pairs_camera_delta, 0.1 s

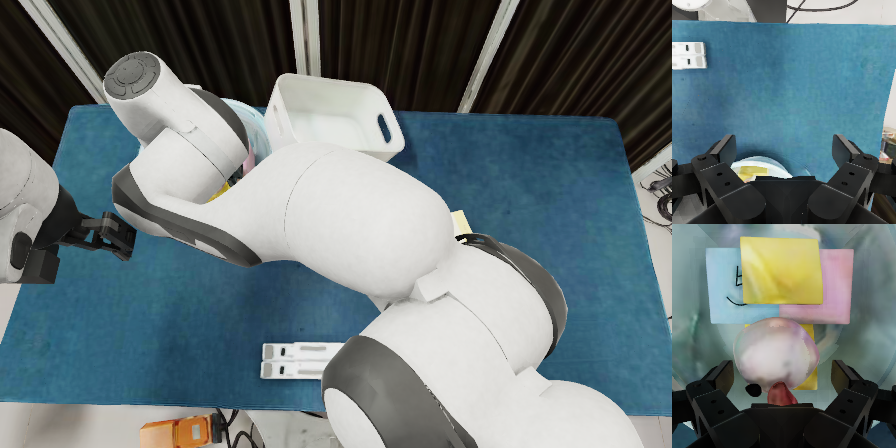R -234 -77 857, 0 29 96, 100 0 0, 85. L -309 35 595, -1 39 92, -100 -1 0, 85. Camera 859, 1 -38 -92

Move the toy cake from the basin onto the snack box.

R: position x=-5 y=-5 z=+10 rotation rx=+2.0 ry=-0.2 rz=+0.7 grip=+1 | L: position x=+0 y=+1 z=+0 rotation rx=-0.1 ry=+0.0 rz=+0.0
